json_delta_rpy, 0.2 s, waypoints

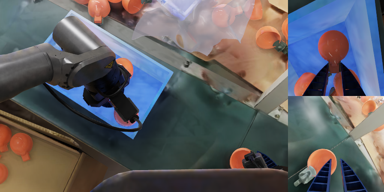R 227 -269 50, 72 0 -70, 36 -86 36, 20. L 388 79 32, -9 -12 -99, -65 76 -4, 26. Camera 122 5 930, 29 -1 -96, -2 -100 0

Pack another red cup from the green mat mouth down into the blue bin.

{"right": {"position": {"x": 0.1, "y": 0.0, "z": -0.9}, "grip": 0.00}, "left": {"position": {"x": -0.7, "y": -1.8, "z": -1.3}, "rotation": {"roll": -0.5, "pitch": 0.1, "yaw": -0.1}, "grip": 0.40}}
